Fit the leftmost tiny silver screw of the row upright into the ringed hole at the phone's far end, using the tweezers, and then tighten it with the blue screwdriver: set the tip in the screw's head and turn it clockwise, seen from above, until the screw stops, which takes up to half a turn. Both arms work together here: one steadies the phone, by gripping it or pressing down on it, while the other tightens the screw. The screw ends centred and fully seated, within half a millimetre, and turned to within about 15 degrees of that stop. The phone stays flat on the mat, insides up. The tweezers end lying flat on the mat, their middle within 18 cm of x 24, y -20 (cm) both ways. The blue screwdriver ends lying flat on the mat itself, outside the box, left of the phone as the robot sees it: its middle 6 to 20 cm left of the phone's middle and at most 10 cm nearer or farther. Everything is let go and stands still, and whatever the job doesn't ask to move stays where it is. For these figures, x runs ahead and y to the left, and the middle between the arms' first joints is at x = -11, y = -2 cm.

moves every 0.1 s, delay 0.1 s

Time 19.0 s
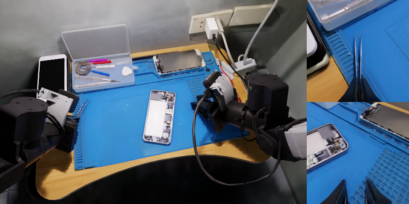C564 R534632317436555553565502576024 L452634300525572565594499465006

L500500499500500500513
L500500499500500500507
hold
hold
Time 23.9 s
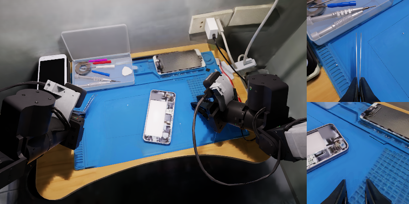C564 R534632317436555553565502576024 L459627301528572564592499460005

L525497506
L527496509500502501500
L530495512500502501500
L528495511
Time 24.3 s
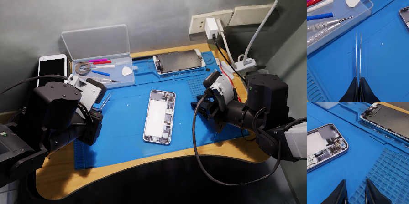C564 R534632317436555553565502576024 L469626303531573561589499455005

L529495514500503501500
L529497516498503501500
L525498514498503502500
L528498515498504502500
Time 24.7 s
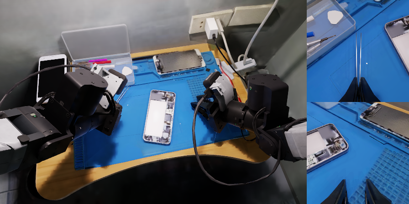C564 R534632317436555553565502576024 L481625310533574558587500452005

L531500513497506503500
L527501511497505503500
L529501512496506503500
L529502511495507503500
